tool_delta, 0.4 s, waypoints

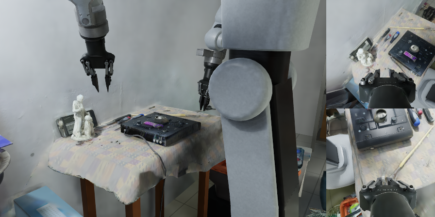R 168 306 1079, -20 97 -16, -61 0 79, 16. L -183 162 789, -1 91 42, 100 0 3, 28. Camera 352, 0 27 96, 100 0 0

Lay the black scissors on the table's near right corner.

R491486516500500500484 L501501500500500500501
